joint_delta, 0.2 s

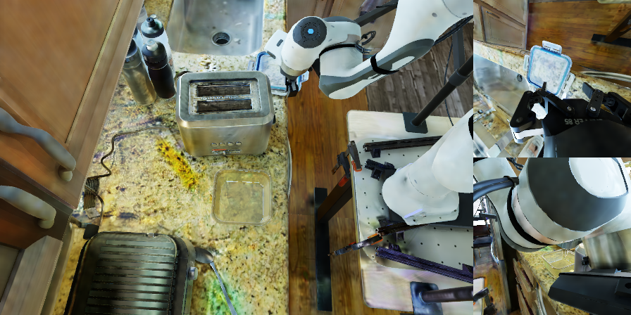R joints -41 -1 3 -146 -50 155 -6, 386 -329 88, 2 -44 -90, -20 88 -43, 88. Camera 494 360 850, 3 -45 -89, -100 -8 0

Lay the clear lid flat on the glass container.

R503472513455164482834501
